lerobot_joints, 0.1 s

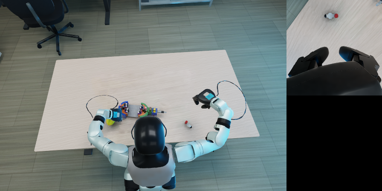R joints -32 -73 -10 34 -21 -59 35, 280 -308 222, -1 1 -100, 70 72 0, 21, tips -11 68 125, -10 96 123, -47 42 56. L joints -61 60 -58 31 98 -50 35, 302 245 42, 24 47 -85, -15 -85 -51, 58, tips 14 46 127, 16 115 132, 46 40 54. Camera -112 27 1105, 47 -1 -88, -5 -100 -2
{"right_j1.pos": -31.8, "right_j2.pos": -73.4, "right_j3.pos": -10.4, "right_j4.pos": 33.7, "right_j5.pos": -21.3, "right_j6.pos": -59.1, "right_j7.pos": 34.5, "right_grip.pos": 21, "right_thumb_x.pos": -10.6, "right_thumb_y.pos": 68.0, "right_thumb_z.pos": 125.2, "right_index_x.pos": -9.7, "right_index_y.pos": 95.6, "right_index_z.pos": 123.2, "right_middle_x.pos": -46.9, "right_middle_y.pos": 42.4, "right_middle_z.pos": 55.7, "left_j1.pos": -60.7, "left_j2.pos": 59.8, "left_j3.pos": -58.4, "left_j4.pos": 30.9, "left_j5.pos": 97.5, "left_j6.pos": -49.7, "left_j7.pos": 35.4, "left_grip.pos": 62, "left_thumb_x.pos": 14.1, "left_thumb_y.pos": 46.2, "left_thumb_z.pos": 127.5, "left_index_x.pos": 15.8, "left_index_y.pos": 114.7, "left_index_z.pos": 132.0, "left_middle_x.pos": 45.8, "left_middle_y.pos": 39.6, "left_middle_z.pos": 54.2}

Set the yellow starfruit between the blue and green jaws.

{"right_j1.pos": -31.8, "right_j2.pos": -73.4, "right_j3.pos": -10.4, "right_j4.pos": 33.7, "right_j5.pos": -21.3, "right_j6.pos": -59.1, "right_j7.pos": 34.5, "right_grip.pos": 28, "right_thumb_x.pos": -10.6, "right_thumb_y.pos": 68.2, "right_thumb_z.pos": 125.2, "right_index_x.pos": -9.6, "right_index_y.pos": 95.2, "right_index_z.pos": 123.1, "right_middle_x.pos": -46.9, "right_middle_y.pos": 42.4, "right_middle_z.pos": 55.5, "left_j1.pos": -61.1, "left_j2.pos": 58.7, "left_j3.pos": -59.5, "left_j4.pos": 33.0, "left_j5.pos": 99.0, "left_j6.pos": -48.6, "left_j7.pos": 37.1, "left_grip.pos": 56, "left_thumb_x.pos": 14.1, "left_thumb_y.pos": 45.8, "left_thumb_z.pos": 127.5, "left_index_x.pos": 15.9, "left_index_y.pos": 115.1, "left_index_z.pos": 132.1, "left_middle_x.pos": 45.8, "left_middle_y.pos": 39.6, "left_middle_z.pos": 54.2}
